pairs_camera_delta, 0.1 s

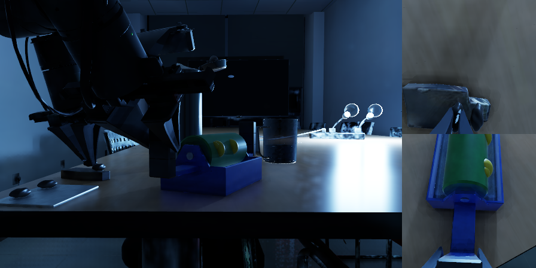R -43 8 375, 33 69 64, 88 1 -47, 28. L -180 38 545, 20 95 26, 92 -8 -39, 6. Camera 92, 0 -100 -4

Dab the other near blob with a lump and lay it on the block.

R: position x=+0 y=-1 z=+0 rotation rx=+0.3 ry=-0.2 rz=-0.5 grip=-28 | L: position x=+1 y=+1 z=-1 rotation rx=-0.4 ry=+0.0 rz=-0.1 grip=-6
